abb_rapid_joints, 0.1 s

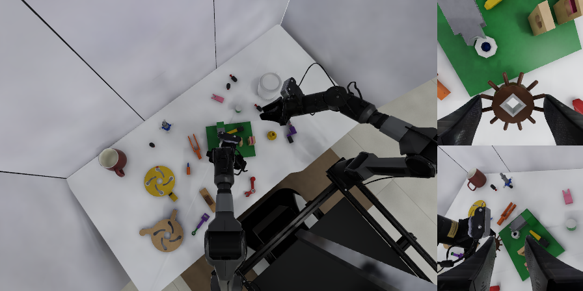R joints 7 81 -52 65 41 -53, 348 -149 255, 52 64 -56, 41 -77 -50, 32. L joints -39 118 -85 -3 54 18, 324 31 81, 3 -12 -99, -82 -57 4, 69. Camera 240 140 1022, 15 -12 -98, -63 -78 0
T_ROB_R: MoveAbsJ [6.6,81.1,-52.2,65.0,40.7,-52.5], vmax, fine, tool0;
T_ROB_R: g_MoveTo 32.3;
T_ROB_L: MoveAbsJ [-39.2,118.3,-84.7,-3.1,54.5,18.4], vmax, fine, tool0;
T_ROB_L: g_MoveTo 69.0;

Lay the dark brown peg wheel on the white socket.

T_ROB_L: MoveAbsJ [-39.3,121.9,-87.6,-1.5,53.7,19.7], vmax, fine, tool0;
T_ROB_L: g_MoveTo 57.8;
